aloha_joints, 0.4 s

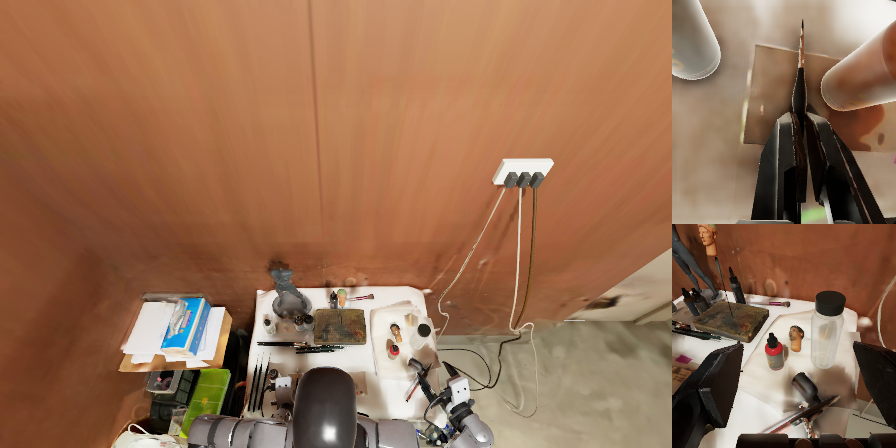R joints 15 -15 -70 -38 23 47 79, 171 -281 184, 90 37 -25, 37 -93 -6, 80. L joints -18 73 -92 -44 -65 -29 65, 148 124 12, 65 -12 -75, 8 -97 22, 6. Camera -54 -10 1087, 65 1 -76, 1 -100 0
[-0.312, 1.276, -1.601, -0.767, -1.129, -0.505, 1.130, 0.08, 0.255, -0.258, -1.219, -0.665, 0.394, 0.815, 1.386, 1.00]

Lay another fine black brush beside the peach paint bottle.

[-0.283, 1.265, -1.623, -0.747, -1.118, -0.503, 1.116, 0.26, 0.255, -0.258, -1.219, -0.665, 0.394, 0.815, 1.386, 1.00]
